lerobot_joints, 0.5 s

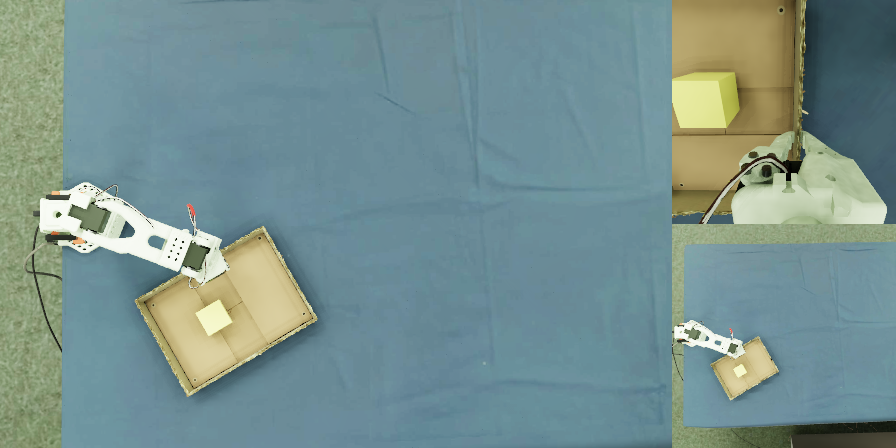R joints 22 4 14 72 -36, 187 -81 28, 1 0 -100, -49 87 -1, 4. Camera 344 -118 1221, 3 8 -100, 100 -2 2
{"j1.pos": 21.8, "j2.pos": 3.9, "j3.pos": 13.7, "j4.pos": 71.9, "j5.pos": -35.8, "grip.pos": 4}

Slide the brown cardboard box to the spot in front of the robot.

{"j1.pos": -2.7, "j2.pos": 11.9, "j3.pos": 3.0, "j4.pos": 75.1, "j5.pos": -59.7, "grip.pos": 0}
